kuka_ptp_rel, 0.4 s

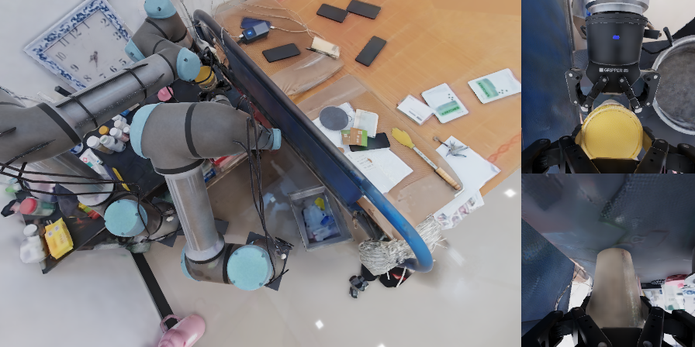R joints 104 -46 117 -221 -61 -15, 592 203 81, 62 66 -42, -74 68 -1, 73. L joints 75 -73 99 -116 -90 -61, 593 204 140, 0 0 -100, -73 68 0, 82. Camera 137 -345 909, 18 25 -95, 32 -93 -19

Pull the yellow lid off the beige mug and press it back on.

R: GRIP(33.7)
L: PTP_REL {A1 0.15, A2 -0.11, A3 -0.67, A4 0.73, A5 0.00, A6 0.14}
L: GRIP(41.4)
